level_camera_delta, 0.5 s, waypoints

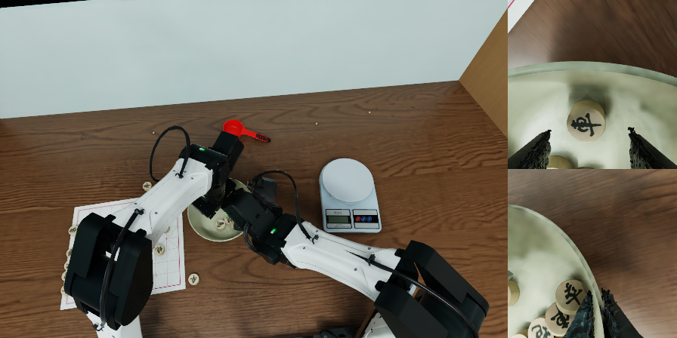R -18 712 299, -15 74 65, 97 24 -4, 7. L -121 728 317, -13 98 12, 62 -2 79, 42. Camera 813, -2 87 50, 100 2 0

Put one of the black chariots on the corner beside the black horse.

R500500499500500500493 L499524499497500501501
